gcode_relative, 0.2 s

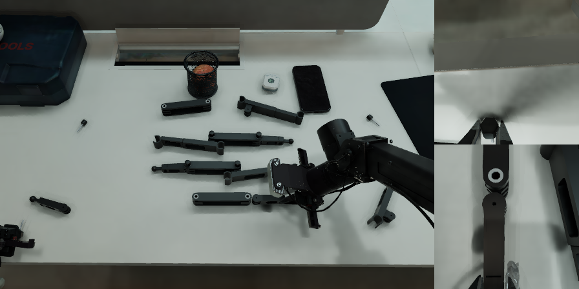R 305 -131 24, -4 58 -81, 100 6 0, 14. L 196 441 14, 38 -3 -92, 7 100 0, 12. Camera 11 -12 724, 52 4 -85, 6 -100 -1

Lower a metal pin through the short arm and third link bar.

T1 G91 G1 X-0.2 Y2.0 Z0.0 A0.0 B0.0 C0.0 S0.0
T2 G91 G1 X-0.4 Y-0.6 Z0.0 A-0.1 B-0.3 C0.2 S0.0
